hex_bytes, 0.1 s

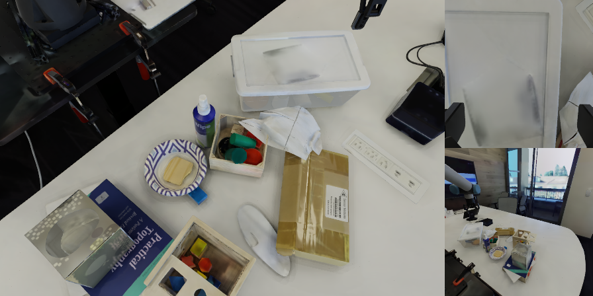R 261 377 505, 0 100 0, 7 0 -100, 85. Camera 670, 1 89 45, 100 -1 0

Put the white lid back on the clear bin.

done
